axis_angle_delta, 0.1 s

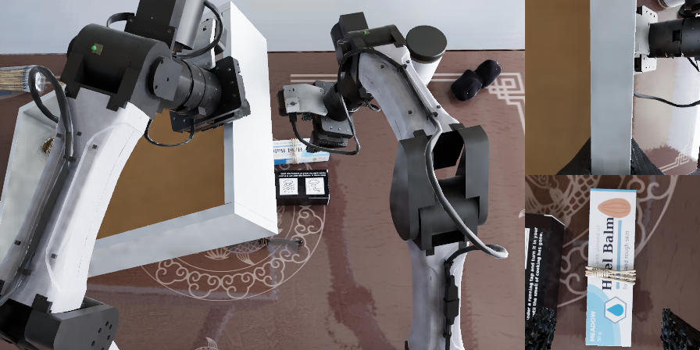R 439 -92 82, -2 42 -91, 100 4 -1, 67. L 354 26 307, 29 -47 -83, 0 -87 49, 14. Camera -4 -1 860, 42 0 -91, -5 -100 -2

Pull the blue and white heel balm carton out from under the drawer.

right position: 0.4 1.2 -3.6; rotation: 0.05 -0.82 -0.57 1.3; gripper: 6.6
left position: 0.4 -0.2 0.3; rotation: -0.16 -0.83 -0.54 1.8; gripper: 0.0
